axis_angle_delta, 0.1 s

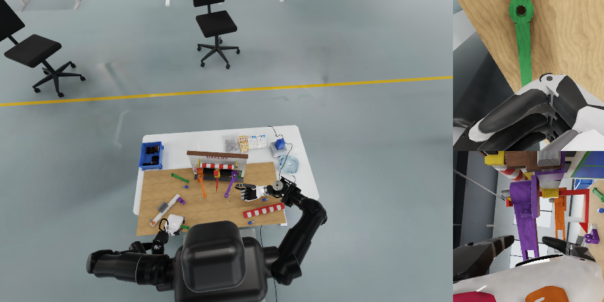R 395 -86 207, 29 94 19, 9 17 -98, 33, tips -25 117 189, -27 170 196, -32 130 140, -50 131 137, -69 135 136. L 213 225 54, -6 -26 -96, 96 -28 2, 24, tips 25 124 189, 26 169 194, 33 132 138, 50 134 137, 68 137 134. Camera 8 -25 1314, 49 -1 -87, -2 -100 0

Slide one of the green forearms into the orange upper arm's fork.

right position: 0.0 0.0 0.1; rotation: 0.61 -0.53 0.59 0.2; gripper: 3.9; thumb: 0.0 0.0 0.0; index: 0.0 -0.1 0.0
left position: -0.2 0.0 -0.2; rotation: 0.11 0.82 -0.56 0.4; gripper: 3.0; thumb: 0.0 0.0 0.0
